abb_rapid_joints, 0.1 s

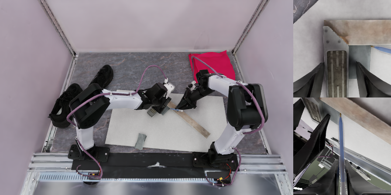R joints 9 102 61 -49 -42 33, 242 -136 84, -13 67 -73, -44 -70 -56, 9. L joints -52 109 64 -4 -7 -9, 280 -42 33, 47 -43 -77, -66 -75 1, 50. Camera -139 -13 851, 49 5 -87, 6 -100 -3
T_ROB_R: MoveAbsJ [9.0,102.4,61.2,-49.5,-42.3,33.0], vmax, fine, tool0;
T_ROB_R: g_MoveTo 8.7;
T_ROB_L: MoveAbsJ [-51.5,109.4,63.8,-4.4,-6.8,-8.6], vmax, fine, tool0;
T_ROB_L: g_MoveTo 49.9;

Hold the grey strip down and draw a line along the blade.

T_ROB_R: MoveAbsJ [8.5,102.4,61.6,-51.6,-41.0,33.0], vmax, fine, tool0;
T_ROB_R: g_MoveTo 0.0;
T_ROB_L: MoveAbsJ [-51.2,107.8,64.5,-4.8,-6.6,-8.4], vmax, fine, tool0;
T_ROB_L: g_MoveTo 48.2;
